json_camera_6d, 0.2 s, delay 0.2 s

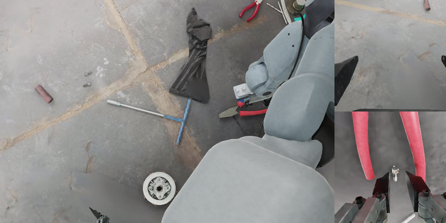R 352 -46 1479, 27 16 95, -25 -94 23, 22. L -258 309 1179, -58 -42 70, 70 -70 16, 101. Camera 1453, 0 -24 -97
{"right": {"position": [0.352, -0.046, 1.479], "rotation": [-0.931, 0.295, 0.216, -0.246, -0.942, 0.227], "gripper": 0.022}, "left": {"position": [-0.258, 0.309, 1.179], "rotation": [-0.419, -0.580, -0.699, 0.701, -0.695, 0.157], "gripper": 0.101}}

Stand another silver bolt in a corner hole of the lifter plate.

{"right": {"position": [0.355, -0.041, 1.490], "rotation": [-0.929, 0.297, 0.219, -0.247, -0.941, 0.231], "gripper": 0.022}, "left": {"position": [-0.258, 0.309, 1.179], "rotation": [-0.419, -0.580, -0.699, 0.701, -0.695, 0.157], "gripper": 0.101}}
